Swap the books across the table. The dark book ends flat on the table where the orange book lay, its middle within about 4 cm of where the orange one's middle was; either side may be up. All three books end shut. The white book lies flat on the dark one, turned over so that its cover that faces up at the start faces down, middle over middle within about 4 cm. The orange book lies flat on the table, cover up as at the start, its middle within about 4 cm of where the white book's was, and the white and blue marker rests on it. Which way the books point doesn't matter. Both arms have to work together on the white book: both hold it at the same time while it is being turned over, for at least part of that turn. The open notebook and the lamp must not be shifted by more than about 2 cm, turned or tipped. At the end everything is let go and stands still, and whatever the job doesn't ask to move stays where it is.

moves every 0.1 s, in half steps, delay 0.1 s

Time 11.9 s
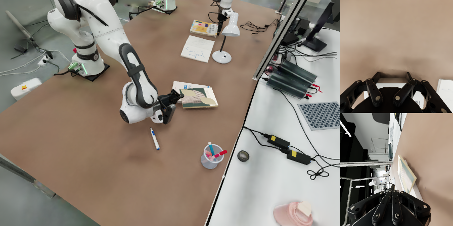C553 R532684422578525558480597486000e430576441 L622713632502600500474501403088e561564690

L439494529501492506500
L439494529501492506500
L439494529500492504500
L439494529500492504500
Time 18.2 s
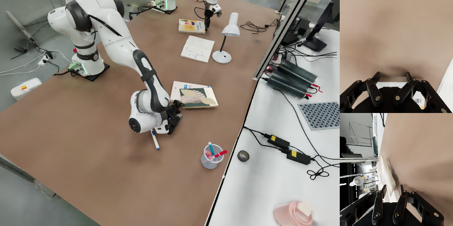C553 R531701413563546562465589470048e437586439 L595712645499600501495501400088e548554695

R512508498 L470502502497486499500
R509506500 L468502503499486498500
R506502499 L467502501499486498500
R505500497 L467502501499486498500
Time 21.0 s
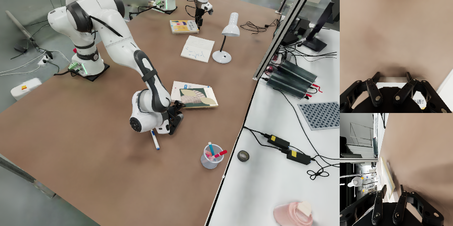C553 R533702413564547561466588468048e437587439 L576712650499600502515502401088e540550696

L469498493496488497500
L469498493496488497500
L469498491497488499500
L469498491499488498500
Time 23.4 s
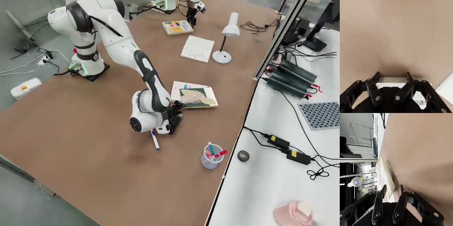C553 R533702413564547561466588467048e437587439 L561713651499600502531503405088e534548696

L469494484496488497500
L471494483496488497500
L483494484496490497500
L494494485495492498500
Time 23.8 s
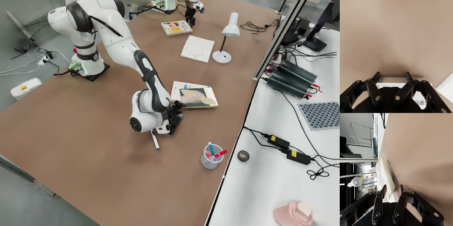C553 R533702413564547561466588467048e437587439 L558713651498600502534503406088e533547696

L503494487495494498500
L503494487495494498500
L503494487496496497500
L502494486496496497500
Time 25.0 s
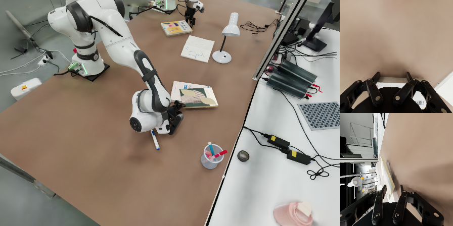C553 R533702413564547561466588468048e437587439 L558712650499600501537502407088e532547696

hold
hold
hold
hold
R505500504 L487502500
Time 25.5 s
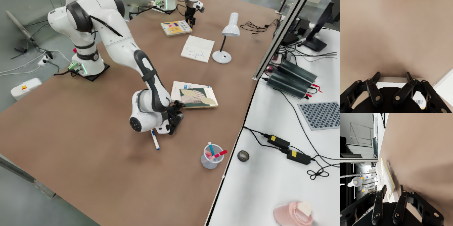C553 R533702413564547561466588468048e437587439 L558712650499600501537501407088e532547696

R510502511 L475502499500498500500
R515502515 L470502500500496500500
R521502519 L467502501500494500500
R521502519 L469502505
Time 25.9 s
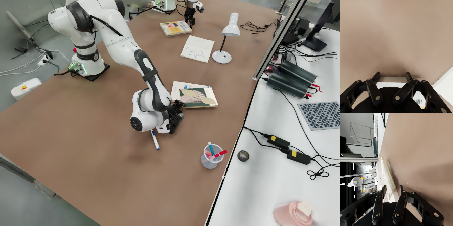C553 R534702414564547561466588468048e438587440 L556712648500600500538500408088e532547696

R523504518 L471502508500494500500
R522504516 L473502509
R523504515 L474504511501494502500
R523504515 L472504512
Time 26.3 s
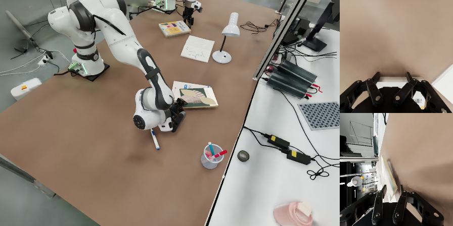C553 R536702417563547562467588467048e439587441 L554712648500600500540500409088e530547696

R524502517 L474504511501494502500
R523502515 L472504512501494502500
R523502515 L472504510501494502500
R516500510503504501500 L472504510501494502500
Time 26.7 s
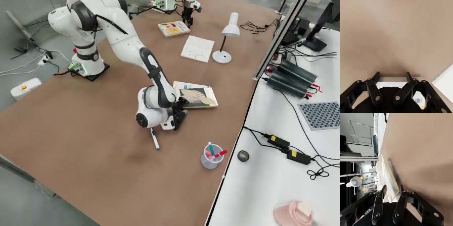C553 R539702420563547562467588467048e440587442 L552712647500600500542500409088e530547696

R511498503 L471504508501494502500
R506492499505504497495 L471504508501494502500
R503486494506504495495 L471504508501492502500
R502480495510504493487 L471504508501492502500
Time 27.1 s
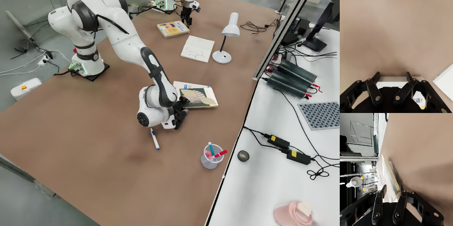C553 R540702421564546562467589468046e440587442 L550712647500600500544500410088e529547696

R501474493512502489491 L473504509501492502500
R502470495515502485482 L473504509501492502500
R504466495514500484490 L473504509501494502500
R505468497514500484475 L473502509501494502500
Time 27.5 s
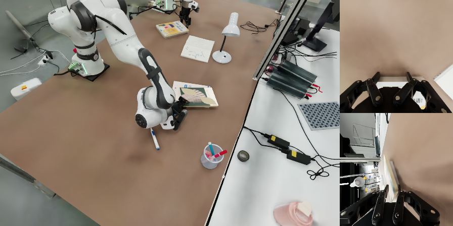C553 R539700420565543563468590471030e439587441 L547712647500600500546500411088e528547696

R508470498513500482485 L472502508501492502500
R511470499513500482476 L472504508501492502500
R511472499511500483484 L472504508501492502500
R511474499511500483485 L475504508501494502500
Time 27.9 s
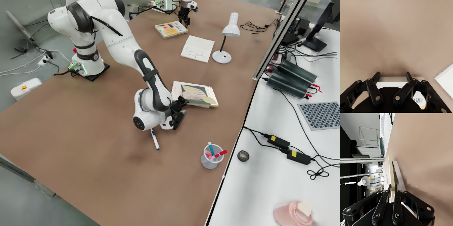C553 R539696420568535565473594477015e437587439 L545712646500600500548500412088e527546695

R511472499511500483486 L475504508501494502500
R511468499510498484486 L475504508501494502500
R510464497508498485490 L475502508501492502500
R509454495506498486490 L475502508501492502500
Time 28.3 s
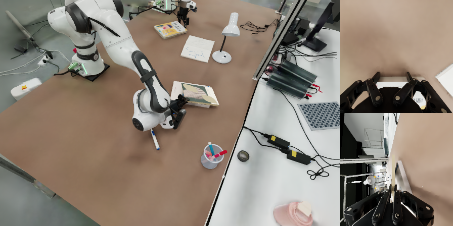C553 R539692421569529566477596482012e436587438 L543712646500600500550500413088e526546695

R508442494503500489490 L474502507500492500500
R508444494503500489490 L476502506500492500500
R508452494503500489490 L477504507500494500500
R504462495504500491490 L479504507501494502500
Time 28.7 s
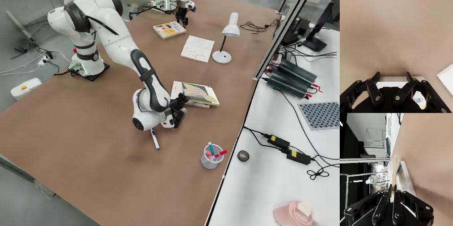C553 R540688421570528566479596482012e435586438 L540712646500600500552500415088e525546695

R502472499505500493490 L481504507501494502500
R502474499505500493490 L481504507501494502500
R503474501505500493490 L479504507501494502500
R502476499505500493490 L478504505501492502500
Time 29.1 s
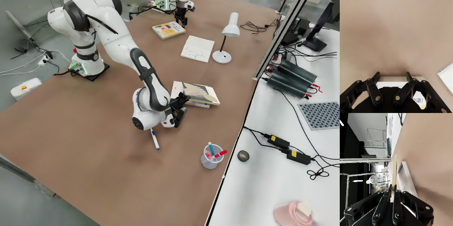C553 R540687420570527566480596482012e435585438 L539712645500600500554500416088e524546695

R502482499 L478504505501492502500
R499490498 L477504503501492502500
L477504503501492502500
L477504503501494502500
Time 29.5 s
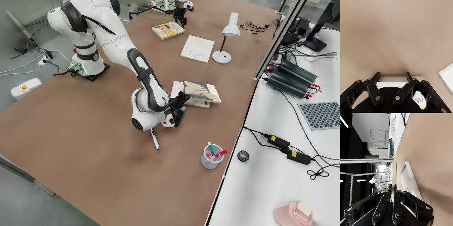C553 R540684420571523567483597484012e433585437 L537712645500600500556500417088e523546695

R502504504 L477504503501494502500
R502504504 L479504502501494502500
R501504502 L477504503501492502500
R500506500 L477504503501492502500
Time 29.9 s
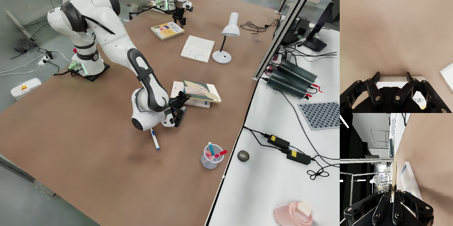C553 R540683420571523567483597485012e433585437 L535712644500600500558500418088e523546694

R500506500 L477504503501492502500
R500506500 L479504502501494502500
R500506500 L479504502501494502500
R500504500 L480504501500494500500
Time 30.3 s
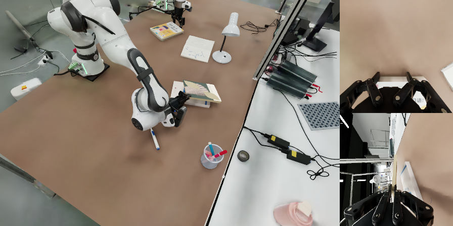C553 R540683420571523567483597484012e433585437 L532712644500600500560500420088e522546694

R500504500 L479504499500494500500
R500504500 L479504499500494500500
R500504500 L482504500501494502500
R500504500 L486504498
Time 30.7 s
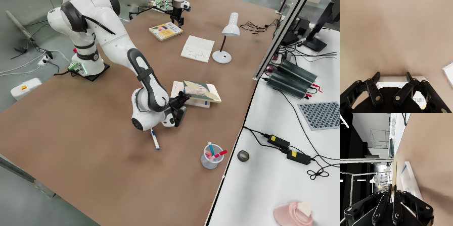C553 R540683420571523567483597484012e433585437 L530712643500600500561500421088e521546694

R499504498 L486504498501494502500
R499504498 L483504498501494502500
R499504498 L482504496501492502500
R499504498 L481504494501492502500
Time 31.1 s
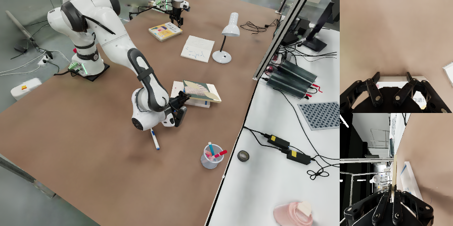C553 R540684420571523567483597484012e433585437 L529712643500600500562500422088e520546694

L481504494501492502500
L480504492501494502500
L480504492501494502500
L481506490501494502500
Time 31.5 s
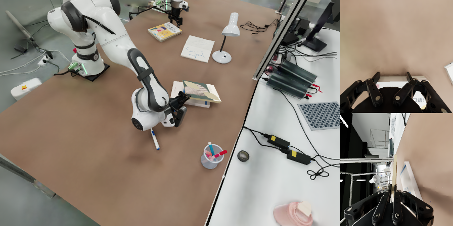C553 R540684420571523567483597484012e433585437 L527712643500600500564500423088e519546694

L481506490501494502500
L481506490501494502500
L483506489503494501500
L482506487503494501500
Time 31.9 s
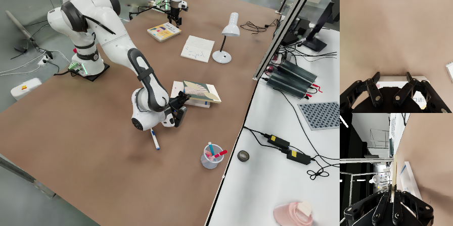C553 R540684420571524567483597484012e433585437 L525711642500600500566500425088e518546694

L482506487503494501500
L485506488503494501500
L486508489503494501500
L487508489503494501500
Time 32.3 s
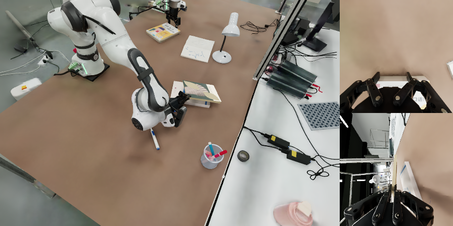C553 R540684420571524567483597484012e433585437 L522711641500600499567499426088e517546694

L487508489503494501500
L490510489503494501500
L490510489
L493510490
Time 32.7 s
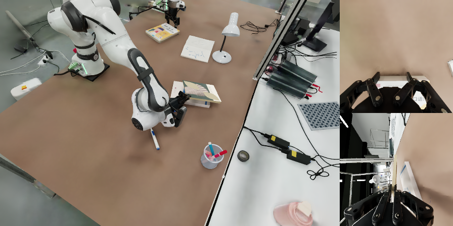C553 R540684420571524567483597484012e433585437 L520711640500600499569499427088e516546694

L495510491
L506510499
L513508507
L515508508
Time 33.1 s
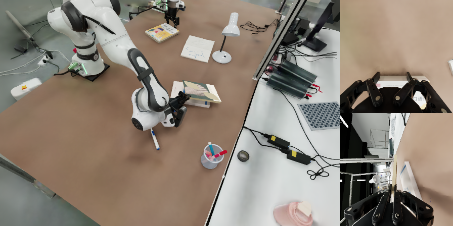C553 R540684420571524567483597484012e433585437 L520711640500600499569499428088e516546694

L520508512
L524506517
L529506521
L531506525
L532504526
L528504524
L524504521
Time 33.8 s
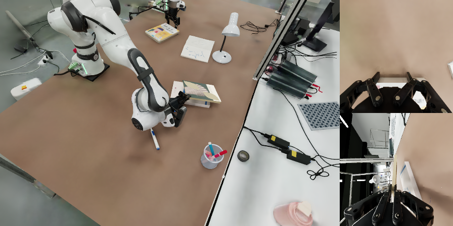C553 R540684420571524567483597484012e433585437 L521711641500600499570499429088e517546694

L521502519
L521502519
L520502517
L520502517
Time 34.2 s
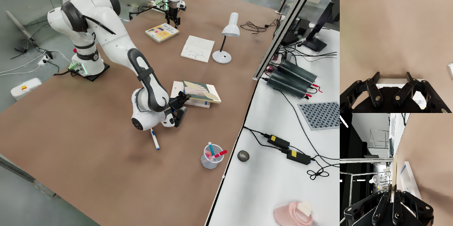C553 R540684420571524567483597484012e433585437 L522711642500600500570500429088e517546694

L519502515
L512500510
L506498503
hold
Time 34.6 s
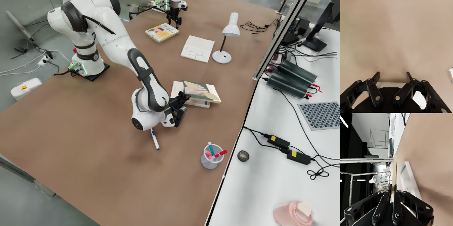C553 R540684420571524567483597484012e433585437 L524712644500600501570501429088e517546694

L497498499
hold
hold
hold
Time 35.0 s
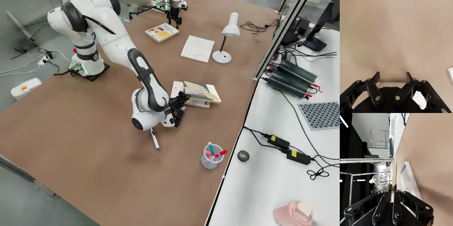C553 R540684420571524567483597484012e434585438 L524711644500600500570500428088e518546695

hold
R499482512501496502490 L500486500
R501464524501492502490 L501470502
R500454543502484504490 L503456505
R499442559504480503490 L505446509
R496440570506476503490 L499438503501510493500
R495444573508476507490 L492436497502518486500
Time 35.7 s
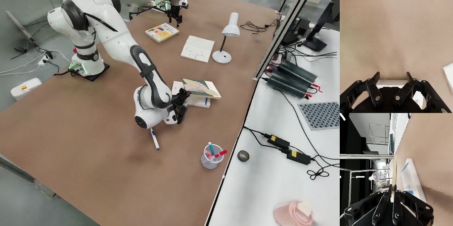C553 R541681425566524571484597481012e434583439 L525707643500600500569500428088e518544701

R491450574511478508490 L485442488503526476500
R491454574511478508490 L481448481506532472500
R489456575511478508490 L483456475507534469500
R489458575509478509490 L484462465509536469500
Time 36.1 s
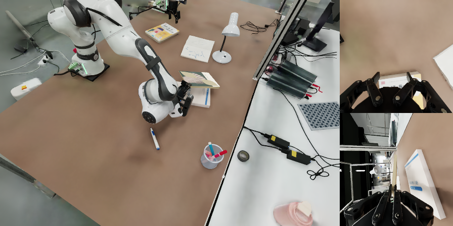C553 R541676436556524579486597481012e436581441 L523698643509600500558495419088e518541711

R490458577509478509490 L488466459509538466500
R490458577509480509490 L490468455511540465500
R490458577511480508490 L492470454514540466500
R490460577511480508490 L491470453516538465500
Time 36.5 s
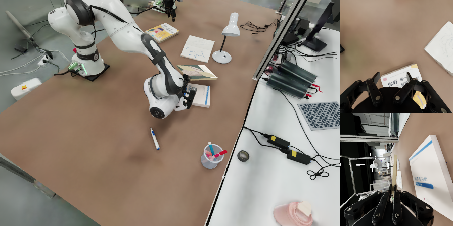C553 R541674446547523585487597482012e437580444 L519693639523597501539492408088e515540713

R488462576511480508490 L492472450517538467500
R488462576509480509490 L493476447518542466500
R488462576508482507490 L492482446519542468495
R488462576508482507490 L494488445522542468495
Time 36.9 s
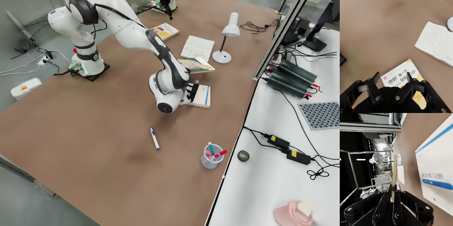C553 R541671457538520590488598483012e439580446 L517687636537593503519495402088e513540713

R489462578508482507490 L493490443522542468493
R487464579509482509490 L492490441522544468500
R485464580509482509490 L491490439523544470500
R484464578508484507490 L491490439525542469500
